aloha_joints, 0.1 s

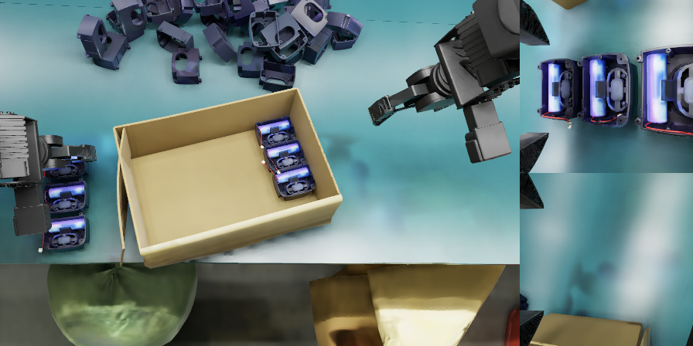R joints -92 -48 88 -69 69 -77 23, 531 -304 192, 20 5 -98, -28 96 0, 107. L joints -61 57 -79 -90 -61 -34 -50, 499 303 48, 36 5 -93, -14 99 0, 98. Camera 144 -7 850, 38 -8 -92, -1 -100 8
[-1.068, 0.994, -1.371, -1.577, -1.070, -0.589, -0.868, 0.91, -1.605, -0.843, 1.529, -1.199, 1.208, -1.345, 0.399, 0.99]

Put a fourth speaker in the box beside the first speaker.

[-1.037, 0.967, -1.389, -1.532, -1.111, -0.561, -0.827, 0.90, -1.605, -0.843, 1.529, -1.199, 1.208, -1.345, 0.399, 1.00]
